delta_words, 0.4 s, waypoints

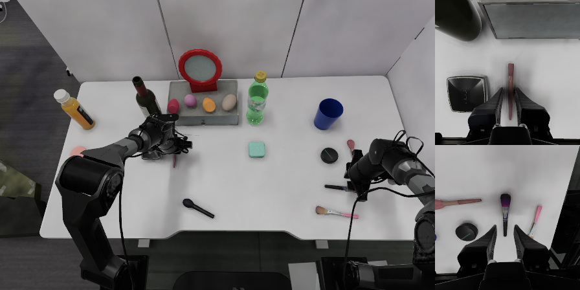R 356 793 246, 0 100 0, -14 0 -99, 33. L -188 840 385, 1 98 17, 100 0 -2, 24. Camera 854, -4 90 43, 100 5 0

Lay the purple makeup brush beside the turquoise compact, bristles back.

R down 47 tipaway 0 open 1 L right 15 up 45 near 35 tipnear 2 ccw 12 tipright 2 open 12
